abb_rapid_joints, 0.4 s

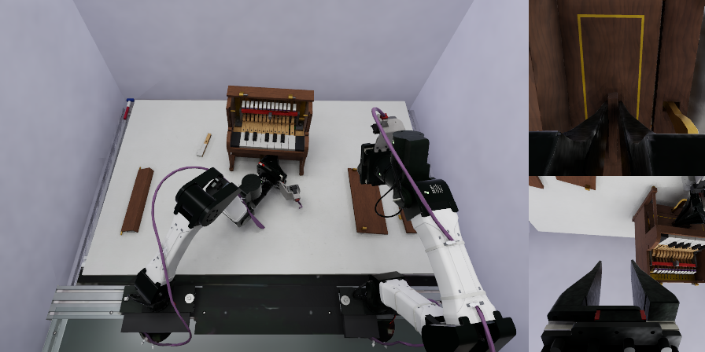R joints 9 58 65 -43 -2 0, 288 -252 276, 80 15 -59, -18 98 0, 36. L joints -42 138 59 82 -5 92, 456 -25 83, 81 -59 5, 5 -1 -100, 8. Camera -159 19 971, 51 -1 -86, 1 -100 1
T_ROB_R: MoveAbsJ [9.4,58.0,65.2,-43.0,-1.5,0.2], vmax, fine, tool0;
T_ROB_R: g_MoveTo 35.7;
T_ROB_L: MoveAbsJ [-42.1,138.4,59.0,81.7,-4.9,91.7], vmax, fine, tool0;
T_ROB_L: g_MoveTo 7.9;

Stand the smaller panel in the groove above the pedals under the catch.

T_ROB_R: g_MoveTo 36.5;
T_ROB_L: MoveAbsJ [-42.5,139.4,60.3,81.4,-7.1,91.9], vmax, fine, tool0;
T_ROB_L: g_MoveTo 0.0;
